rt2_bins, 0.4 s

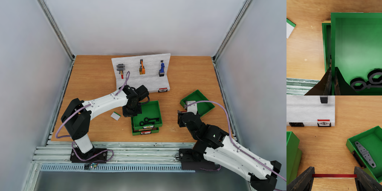R 195 -217 179, 82 11 -56, 13 -99 -1, 55. L 206 59 103, 2 -3 -100, 13 -99 3, 3. Camera -156 5 951, 50 0 -86, 0 -100 1

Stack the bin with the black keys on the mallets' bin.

0 128 128 128 128 128 128 214 121 133 124 128 128 128 255
